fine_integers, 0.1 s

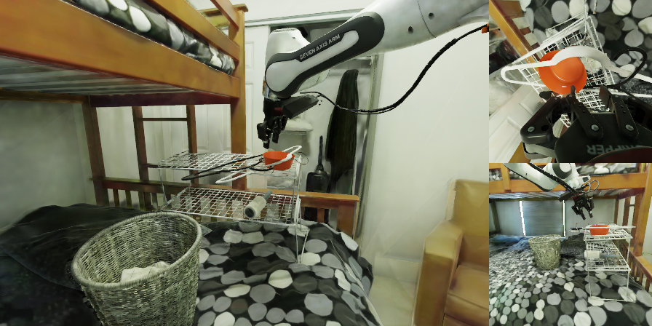R 738 25 456, 39 -19 -90, -22 93 -29, 47. Camera 82 521 556, 84 -50 -21, -51 -86 0
73786,2527,45627,-3896,27218,-3566,4720

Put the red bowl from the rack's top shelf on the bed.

74658,2060,42142,-3912,26986,-3390,2992
